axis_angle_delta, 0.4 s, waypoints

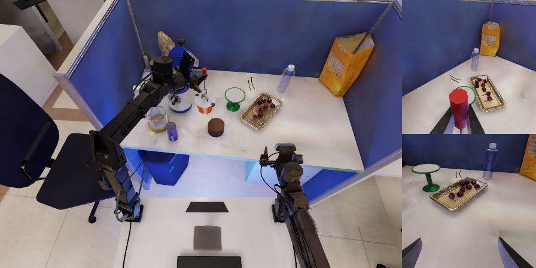R 243 -298 123, 97 -4 -25, -3 -100 5, 88. L 459 14 334, 54 -81 -23, -83 -56 4, 17. Camera -172 12 916, 52 1 -85, 1 -100 -1

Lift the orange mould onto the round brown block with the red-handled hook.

right position: 0.0 0.0 0.0
left position: -4.1 -4.8 -3.4; rotation: -0.09 -0.51 -0.85 4.3; gripper: 0.1
